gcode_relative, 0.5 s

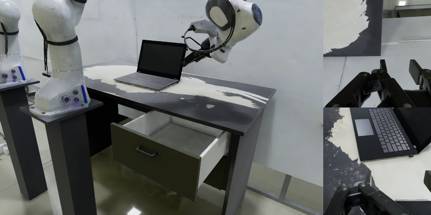R 380 -573 483, 24 78 -58, 97 -20 12, 80. L 350 309 717, 49 0 -87, 1 100 1, 40. Camera -475 -1017 665, 76 52 -39, 57 -82 3

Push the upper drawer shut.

T1 G91 G1 X-58.2 Y-17.7 Z-4.8 A-11.0 B-6.3 C-2.1 S80.2
T2 G91 G1 X0.0 Y0.0 Z0.0 A0.0 B0.0 C0.0 S40.6
